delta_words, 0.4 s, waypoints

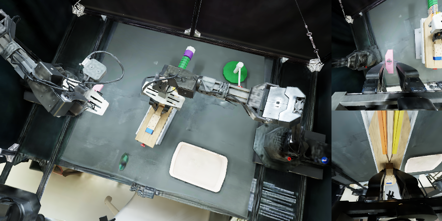R -24 793 210, -10 97 -22, 90 0 -44, 20. L -240 667 235, 2 88 47, 85 23 -48, 25. Camera 936, 0 97 25, 100 0 0

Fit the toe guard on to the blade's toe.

R right 0 close 8 L right 21 up 5 near 31 tipaway 6 cw 25 tipleft 10 close 25
